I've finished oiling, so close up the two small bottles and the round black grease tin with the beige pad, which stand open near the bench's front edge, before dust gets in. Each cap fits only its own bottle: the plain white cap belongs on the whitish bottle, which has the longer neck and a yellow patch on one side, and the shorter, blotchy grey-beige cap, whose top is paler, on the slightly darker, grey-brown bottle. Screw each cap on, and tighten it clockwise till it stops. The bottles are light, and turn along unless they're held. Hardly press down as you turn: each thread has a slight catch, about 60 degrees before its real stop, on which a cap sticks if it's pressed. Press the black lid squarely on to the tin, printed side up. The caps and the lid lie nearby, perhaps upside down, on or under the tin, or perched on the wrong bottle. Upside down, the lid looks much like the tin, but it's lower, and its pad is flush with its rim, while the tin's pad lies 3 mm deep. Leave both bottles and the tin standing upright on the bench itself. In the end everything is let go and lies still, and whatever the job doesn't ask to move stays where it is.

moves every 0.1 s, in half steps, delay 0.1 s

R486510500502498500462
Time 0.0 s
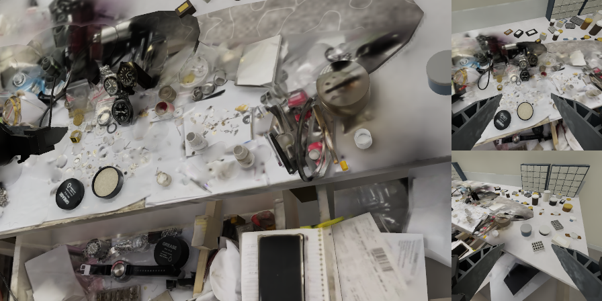C557 R536637316463559572590503543082e561557206 L363634337512581558598502478083e326579228

R472520500504494503461
R437548499509488507474
R417568500513484508493
R400584496511480508500
R393584497513480508500
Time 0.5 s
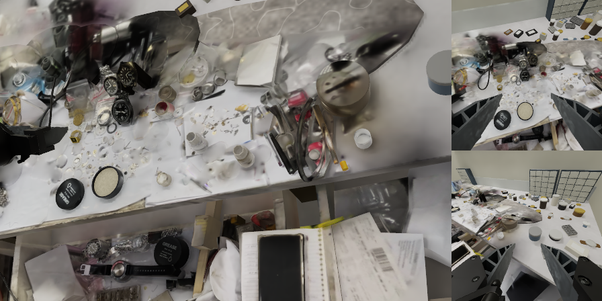C557 R524646317456551574586502550044e562560215 L363634337512581558598502478083e326579228

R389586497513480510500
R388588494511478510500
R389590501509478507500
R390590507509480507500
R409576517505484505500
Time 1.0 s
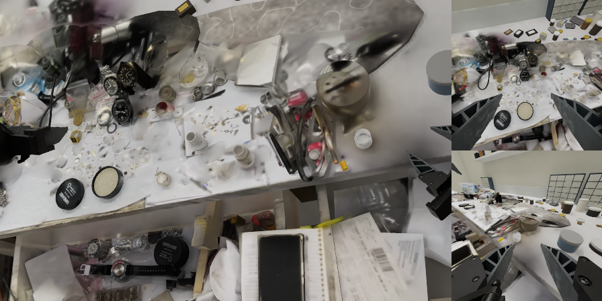C557 R499665319442536573578500563044e560572245 L363634337512581558598502478083e326579228

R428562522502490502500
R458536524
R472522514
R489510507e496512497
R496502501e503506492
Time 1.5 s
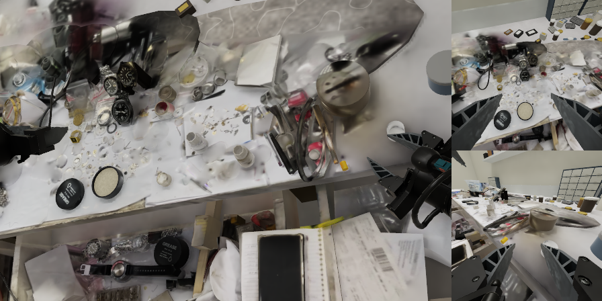C557 R487676324437534570574500567044e551583259 L363634337512581558598502478083e326579228

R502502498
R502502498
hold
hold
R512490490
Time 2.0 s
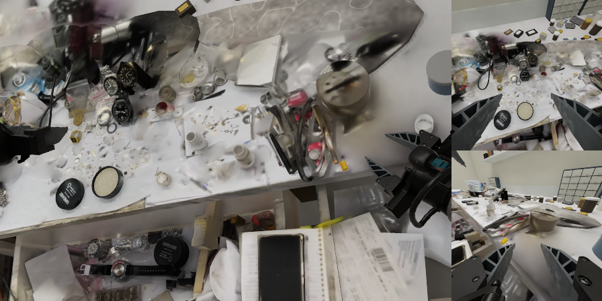C557 R486676324437534570574500567044e552583258 L363634337512581558598502478083e326579228

R523480479
R569480485500516500500
R608484495500528500500
R606504505498530498500
R585518514498526498500
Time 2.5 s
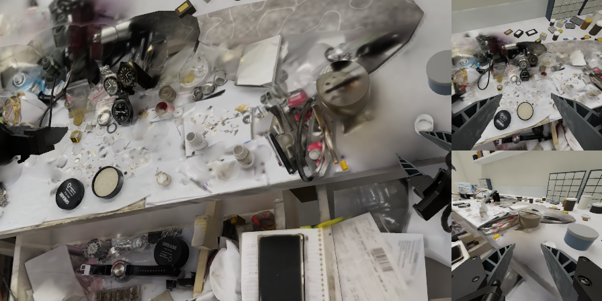C557 R501673322446534577582501558044e556579252 L363634337512581558598502478083e326579228

R540520516500514500500e499518492
R508518513e495520495
R495512503
R498506500
hold
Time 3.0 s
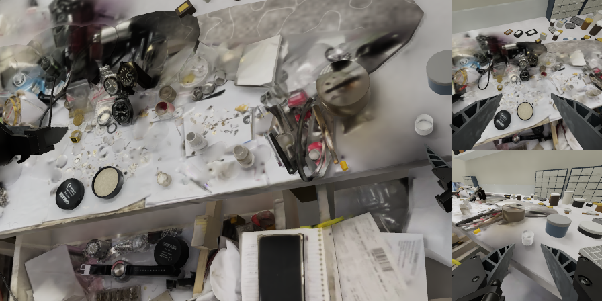C557 R508676325453534581586500550044e556582250 L363634337512581558598502478083e326579228

hold
R495504507
R492506515
R484508524
R480510529
R478510529
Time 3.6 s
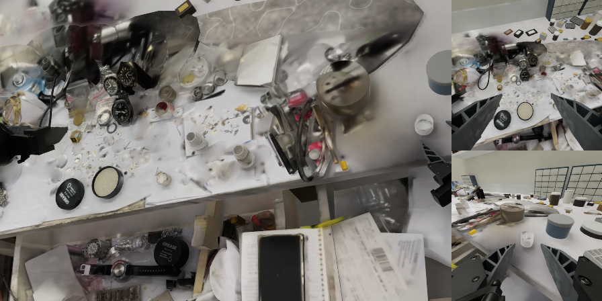C557 R507678328453535581587501550044e555583252 L363634337512581558598502478083e326579228

R480508527
R487506520e494516499
R490504515e497514494
R497504504
hold
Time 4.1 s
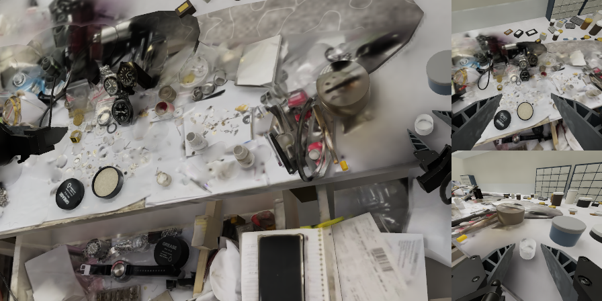C557 R504679333453534581587500550044e553587254 L363634337512581558598502478083e326579228

hold
hold
R498500500500500500475 L500500500500500500460
R498500500500500500475 L500500500500500500460
R500500500500502500485 L500500500500500500473
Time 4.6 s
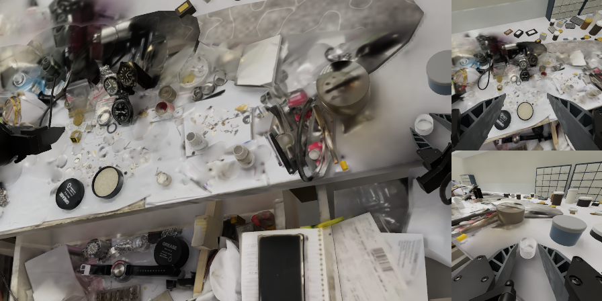C557 R504680333453534581587500550029e553587254 L363634337512581558598502478060e326579228

R500500500500502500494 L500500500500500500492
R498500500500500500495
R500500500500500500495
R500500500500500500505
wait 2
R500494500
R500488500
R502470500
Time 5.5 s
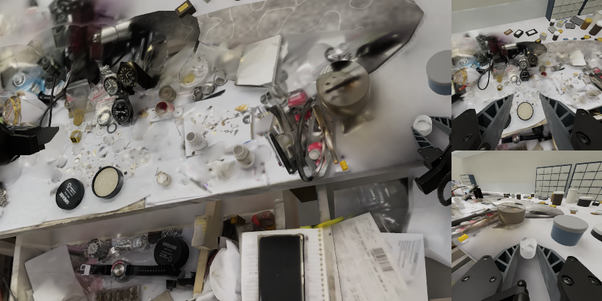C557 R503679333453535581587501550025e553586253 L363634337512581558598502478044e326579228

R504454501
R504430499 Le495482503
R502412498 Le495478503
R490398501511494491500 L504496501498502502500
R476392501519488480500 L516496500494504499500
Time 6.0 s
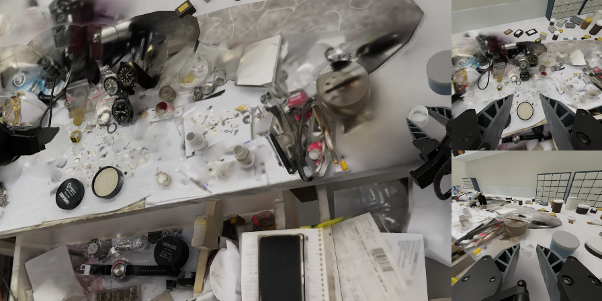C557 R501665331452535580586499552025e558578247 L363635337511581557597502478043e325577229

R449404503536476459500 L534492501486508498500
R428416506552466443500 L548490503482512499500
R408444505561462438500 L560484506480516497500e503444567
R398466506565460436500 L552484503480516501500
R384484504566460435500 L552482501475516503500e511390580
